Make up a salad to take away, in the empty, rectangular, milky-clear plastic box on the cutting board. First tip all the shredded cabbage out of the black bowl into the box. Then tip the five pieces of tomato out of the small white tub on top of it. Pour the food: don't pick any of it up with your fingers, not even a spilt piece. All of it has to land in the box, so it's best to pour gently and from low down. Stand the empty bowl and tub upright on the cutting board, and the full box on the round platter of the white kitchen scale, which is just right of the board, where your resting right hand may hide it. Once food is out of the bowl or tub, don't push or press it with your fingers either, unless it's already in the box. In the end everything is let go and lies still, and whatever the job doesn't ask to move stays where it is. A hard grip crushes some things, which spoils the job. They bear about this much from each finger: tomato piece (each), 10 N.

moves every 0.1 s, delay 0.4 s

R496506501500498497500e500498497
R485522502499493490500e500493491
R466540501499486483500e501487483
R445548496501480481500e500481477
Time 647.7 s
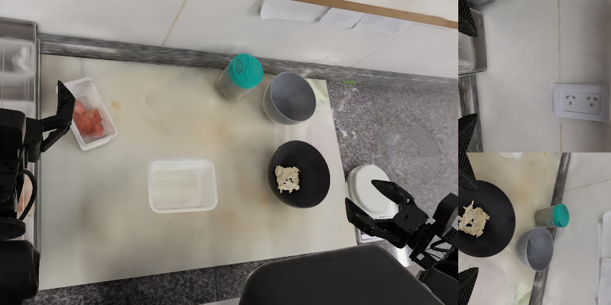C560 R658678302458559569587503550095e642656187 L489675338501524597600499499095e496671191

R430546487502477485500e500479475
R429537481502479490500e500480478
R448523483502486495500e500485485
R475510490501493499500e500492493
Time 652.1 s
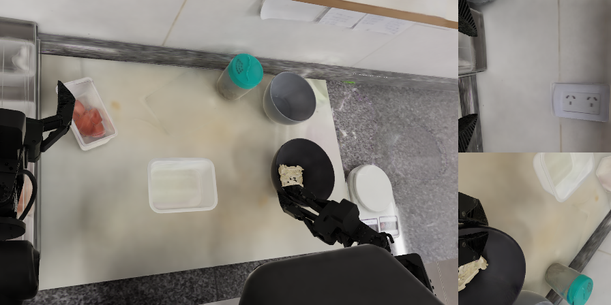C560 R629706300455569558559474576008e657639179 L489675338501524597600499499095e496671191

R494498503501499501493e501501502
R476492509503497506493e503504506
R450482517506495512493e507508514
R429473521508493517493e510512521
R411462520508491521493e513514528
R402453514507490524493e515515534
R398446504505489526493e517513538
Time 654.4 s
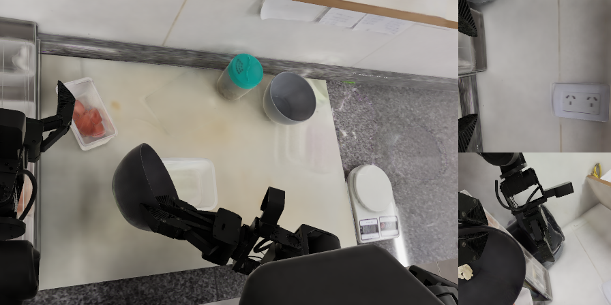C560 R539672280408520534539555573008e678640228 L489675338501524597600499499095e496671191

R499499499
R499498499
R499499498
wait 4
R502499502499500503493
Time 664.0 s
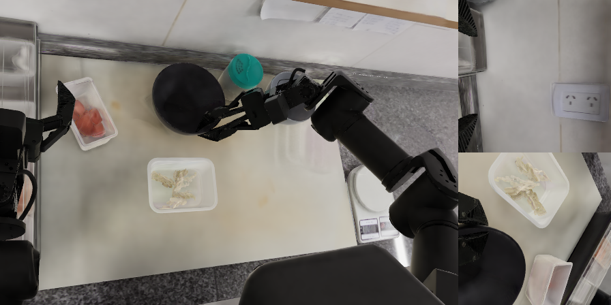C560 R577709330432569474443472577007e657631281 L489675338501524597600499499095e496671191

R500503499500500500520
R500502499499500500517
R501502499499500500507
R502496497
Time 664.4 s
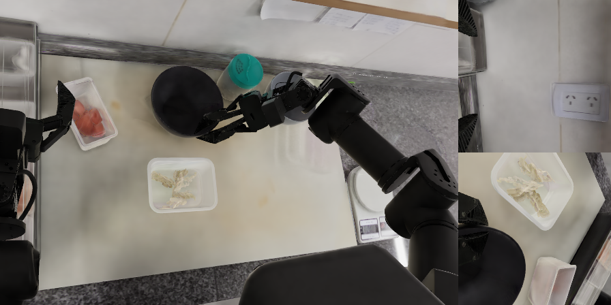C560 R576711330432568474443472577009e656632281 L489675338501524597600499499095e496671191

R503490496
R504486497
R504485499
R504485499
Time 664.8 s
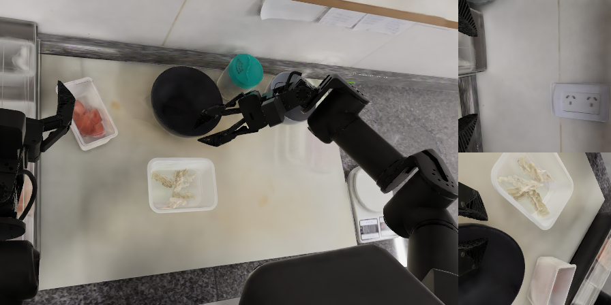C560 R576711329432568473443473577026e657632281 L489675338501524597600499499095e496671191

R504485498
R504484498
R504484499
R504490500
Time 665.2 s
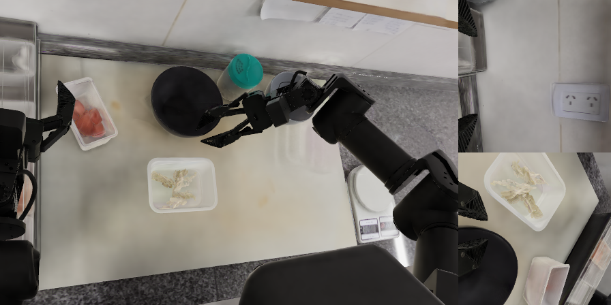C560 R577706328432568473443473577026e660630280 L489675338501524597600499499095e496671191

R503496501
R502499501
hold
hold
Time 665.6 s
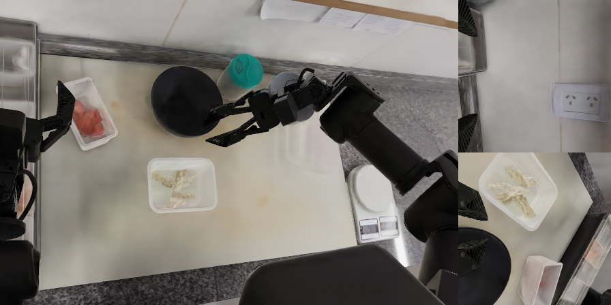C560 R578701327432568473443473577026e663627279 L489675338501524597600499499095e496671191

hold
R492498502500501500500e498499502
R469495503498503502500e490500509
R438492501495503504500e477501519
R414491494493502503500e464500527
R404492488493502501500e457495531
R406494479493501498500e453491531
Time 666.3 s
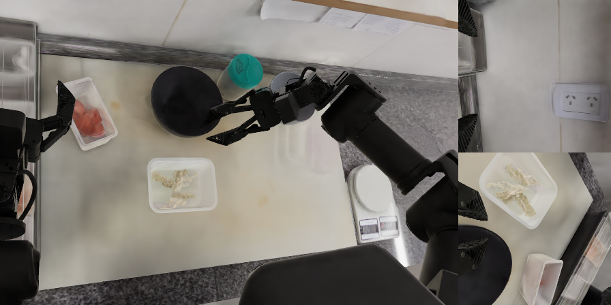C560 R574700328430567475446473580026e661627281 L489675338501524597600499499095e496671191

R420501473495500494500e453487528
R437506471497500491500e457485523
R457508474499499491500e465486517
R475505482500498494500e476490510
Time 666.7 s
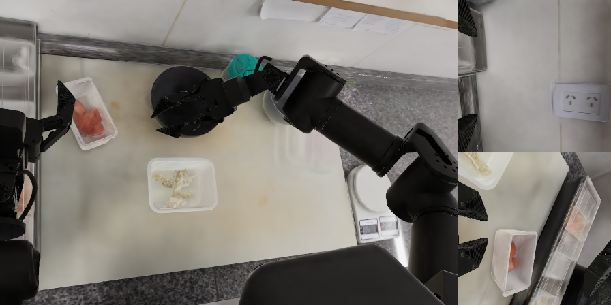C560 R540698326428564472452482586026e648625290 L489675338501524597600499499095e496671191

R490503492e489496504
R497501498
hold
hold
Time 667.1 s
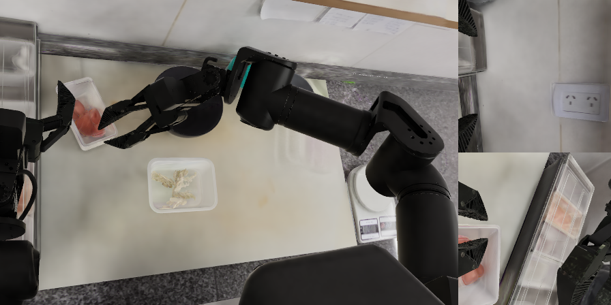C560 R523700317434569471451490587026e636621297 L489675338501524597600499499095e496671191

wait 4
R500503500
R500506500
R499510500
R499513499
R500510499
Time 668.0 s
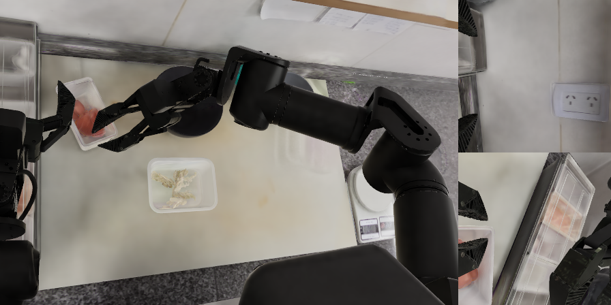C560 R521701316436571471450490586026e633621297 L489675338501524597600499499095e496671191

R500509499
R499510499
R499511498
R499510498
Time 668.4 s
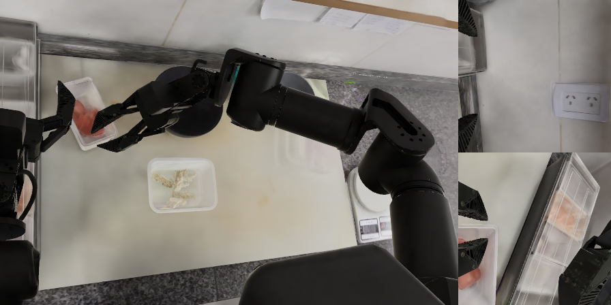C560 R521704317436571471450490586026e632622297 L489675338501524597600499499095e496671191

R500509499
R500508499
R500506499
R499504498
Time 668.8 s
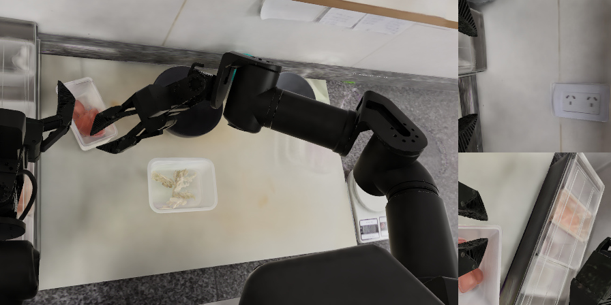C560 R521708317436571471450490586026e630624297 L489675338501524597600499499095e496671191

R499503498
R499502499500500500474
R500501499500500500474
R500501499499500500482
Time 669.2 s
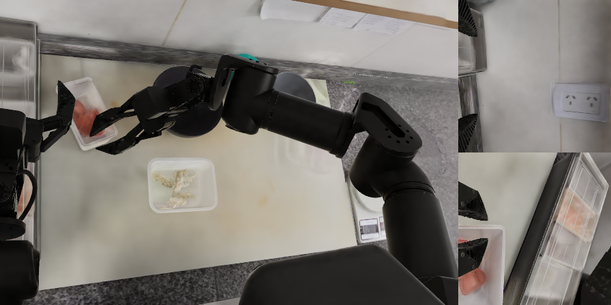C560 R521710317436571471450490586026e630625296 L489675338501524597600499499095e496671191

hold
hold
hold
R500495499
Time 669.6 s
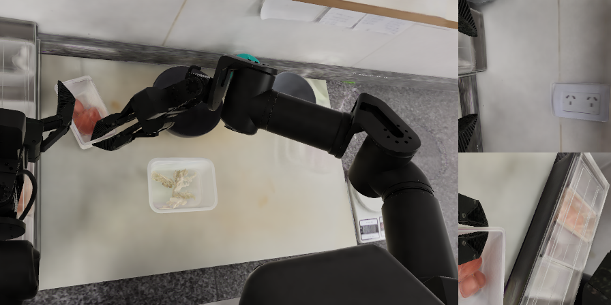C560 R521710317436571471450490586004e629625296 L489675338501524597600499499095e496671191

R500490499
R500485500
R500482503
R500486503
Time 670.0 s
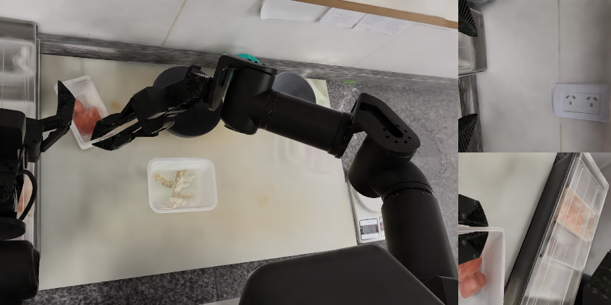C560 R521710317436571470450491586004e629625297 L489675338501524597600499499095e496671191

R499492503
R499496502
R499497502
R499496502
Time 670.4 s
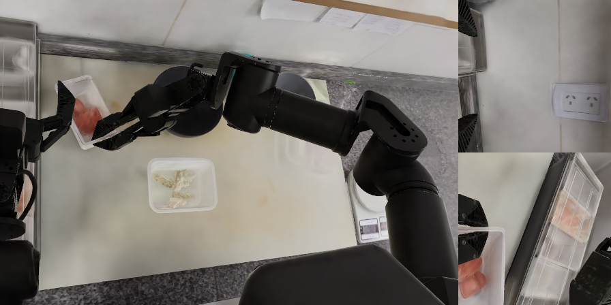C560 R521706316436571470450491586004e631623297 L489675338501524597600499499095e496671191

R499496502
R500497502
hold
hold
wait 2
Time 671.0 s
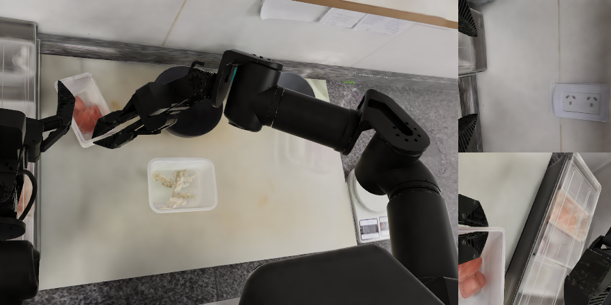C560 R521705317436571470450491586004e631623297 L489675338501524597600499499095e496671191

R500497498499502500497
R500495497497505500497
R500491496494508499497
R500489495492510498497
R499487494492511498497
R500487494492512499497
R501487494492512499497
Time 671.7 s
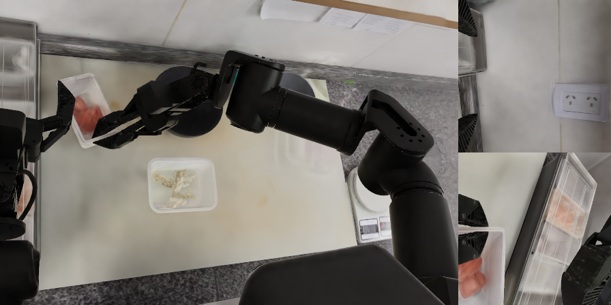C560 R521704316435570471455494589004e633622297 L489675338501524597600499499095e496671191

R502488494492511499497
R501488492492511500497
R502488493492512500497
R503490491492512500497
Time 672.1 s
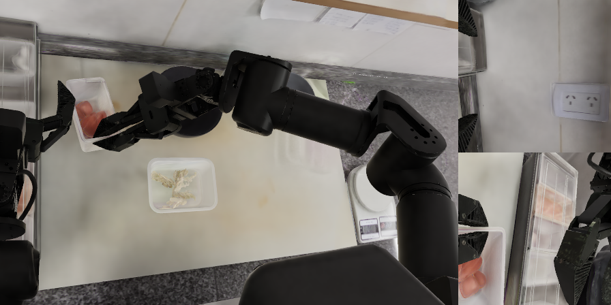C560 R521698314431568474472508596004e637620296 L489675338501524597600499499095e496671191

R502490492492512500497
R503490491491513501497
R503490491492513501497
R505491491492513501497
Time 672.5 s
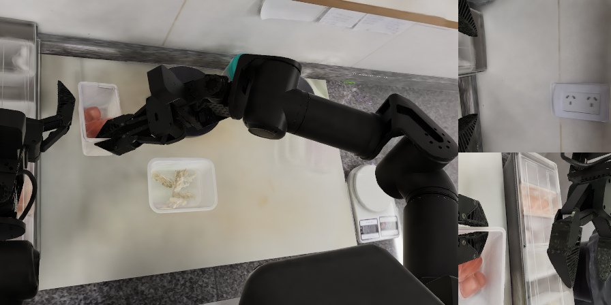C560 R521693311427565479489519598004e642620295 L489675338501524597600499499095e496671191

R504491490492513501497
R505492491492513501497
R505492489492513502497
R505492490492513502497
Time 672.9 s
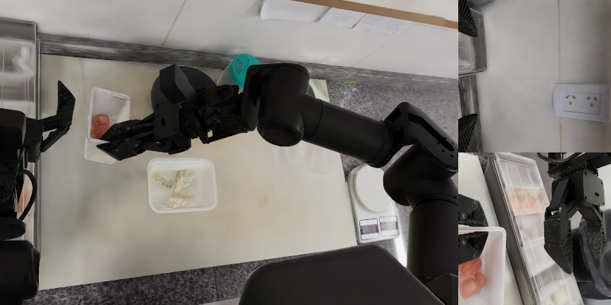C560 R522688308423562486507531595004e647621292 L489675338501524597600499499095e496671191

R505493489492513502497
R505492490493514502497
R506493489493514503497
R507494488492514503497
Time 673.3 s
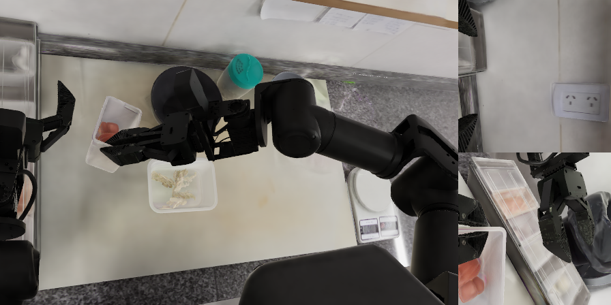C560 R523684305420559494524541588004e654623288 L489675338501524597600499499095e496671191

R507495488492514502497
R507494487493514503497
R507494487493514503497
R508496485493514503497
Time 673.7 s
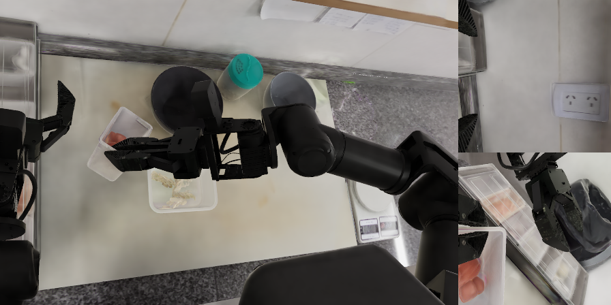C560 R525680302417556506540550577004e660626282 L489675338501524597600499499095e496671191

R507495486493514503497
R507496485493514503497
R507496485493515503497
R506498486494511503497
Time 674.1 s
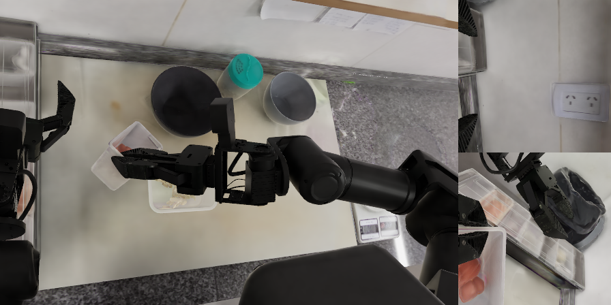C560 R528677300418553519552558562004e665629275 L489675338501524597600499499095e496671191

R504501486495507502497
R504501492497506501497
R503500491497506501497
R503500492498505501497
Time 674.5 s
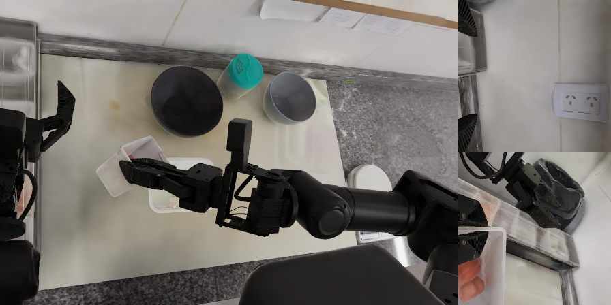C560 R530674297420552531560565547004e668632270 L489675338501524597600499499095e496671191

R501501491498504501497
R501501493498504501497
R500500492497503502497
R501500492497503502497
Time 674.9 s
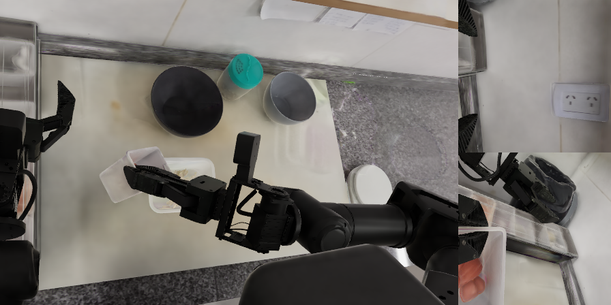C560 R532673295422551537563567539004e669635267 L489675338501524597600499499095e496671191

R501500493498504501497
R501500493498504501497
R500499492498503501497
R500500493
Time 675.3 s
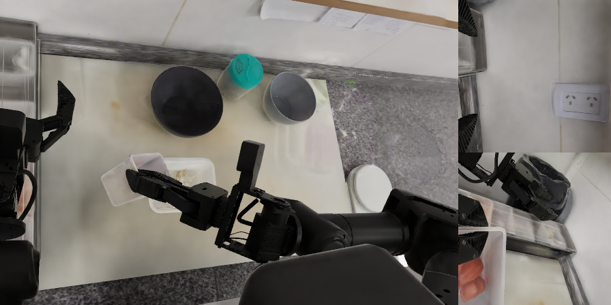C560 R533673294424551540564569534004e669637264 L489675338501524597600499499095e496671191

R499500494498502501497
R500499495498503502497
R500499493498504502497
R501500493498503501497
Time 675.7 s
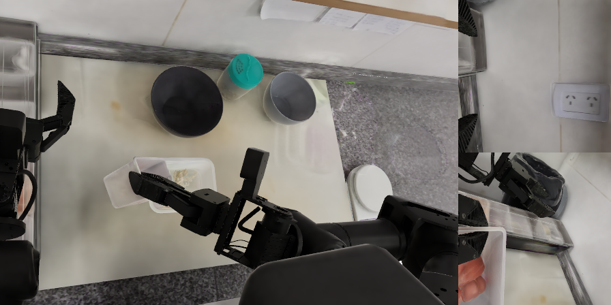C560 R534672292426551544565570529004e668639262 L489675338501524597600499499095e496671191

R499501493
R499501496
R499500497
R499500497
